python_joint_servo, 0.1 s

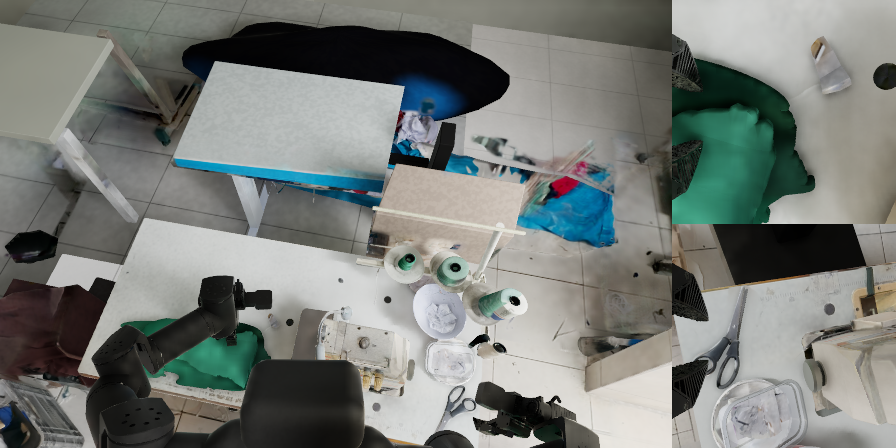R joints 60 -31 -38 -130 20 11 73, 138 -401 214, 11 29 -95, 94 -35 0, 36. L joints -36 39 -70 -81 -19 50 -69, 342 273 44, -22 5 -97, -96 -17 21, 43. Camera 31 -49 1401, 46 2 -89, 4 -100 0
right.servo_j([1.054, -0.539, -0.661, -2.273, 0.343, 0.185, 1.269])
right.gripper.move(0.036)
left.servo_j([-0.632, 0.675, -1.218, -1.418, -0.338, 0.870, -1.209])
left.gripper.move(0.043)

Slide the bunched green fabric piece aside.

left.servo_j([-0.630, 0.677, -1.218, -1.429, -0.340, 0.877, -1.210])
left.gripper.move(0.012)
